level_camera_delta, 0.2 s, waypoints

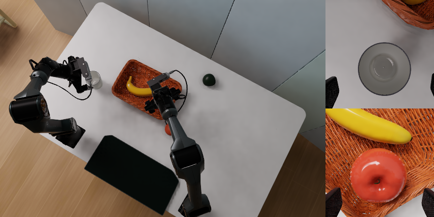R -6 1286 322, -4 99 15, 88 -3 48, 92. L -334 1265 426, 42 90 13, 32 -1 -95, 99. Camera 1391, 0 98 22, 100 0 0

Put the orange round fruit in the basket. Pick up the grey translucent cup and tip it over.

R523508443504527508501 L500500501500500500501
